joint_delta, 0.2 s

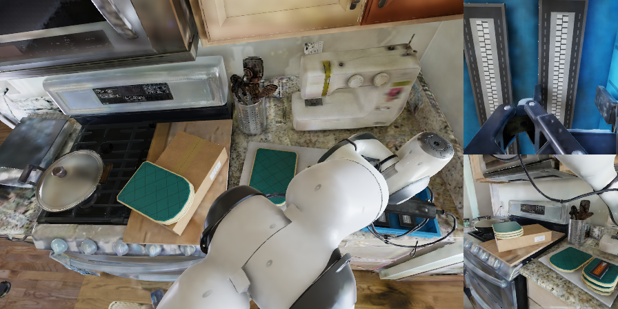R joints -41 47 -9 -86 14 135 -49, 485 -539 29, 7 0 -100, 13 99 1, 61. Camera 142 -205 847, 53 16 -83, 7 -99 -15

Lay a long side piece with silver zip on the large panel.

R495519503526504506499501
